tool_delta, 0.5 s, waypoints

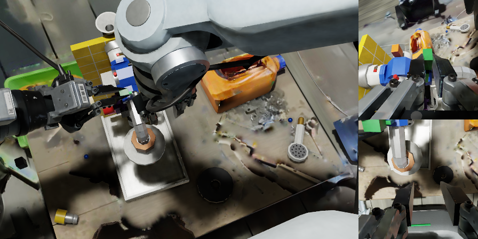R -23 653 273, -2 100 7, 93 -1 37, 34. L -97 650 317, 77 49 41, 28 33 -90, 10. Camera 984, 0 92 38, 100 0 0

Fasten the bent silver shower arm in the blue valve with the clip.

R501501500500500500501 L505497509501503496490
